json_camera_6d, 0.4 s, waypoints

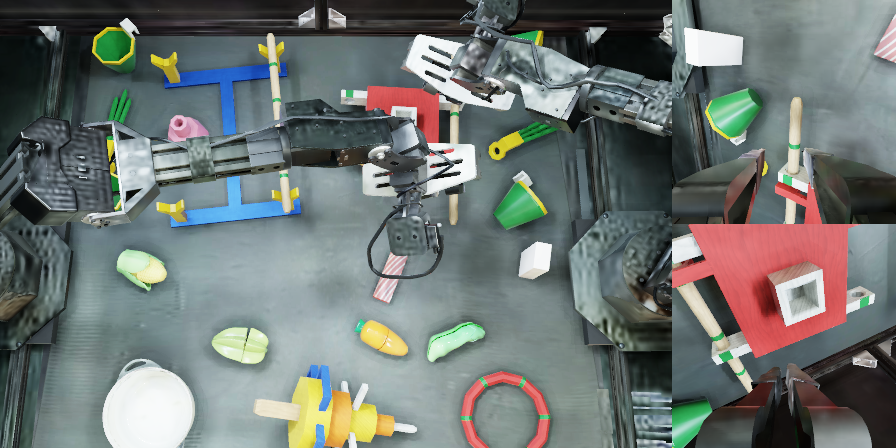R 138 -199 875, -19 -15 97, -91 -35 -23, 2. L 154 -48 848, 49 25 84, -87 11 48, 28. Camera 908, 0 -26 -97
{"right": {"position": [0.138, -0.199, 0.875], "rotation": [-0.371, 0.926, 0.066, -0.909, -0.348, -0.229], "gripper": 0.002}, "left": {"position": [0.154, -0.048, 0.848], "rotation": [-0.028, 0.963, -0.267, -0.870, 0.108, 0.480], "gripper": 0.028}}

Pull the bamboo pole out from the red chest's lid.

{"right": {"position": [0.140, -0.196, 0.873], "rotation": [-0.371, 0.926, 0.069, -0.910, -0.348, -0.227], "gripper": 0.001}, "left": {"position": [0.154, -0.046, 0.858], "rotation": [-0.053, 0.963, -0.264, -0.873, 0.084, 0.480], "gripper": 0.028}}
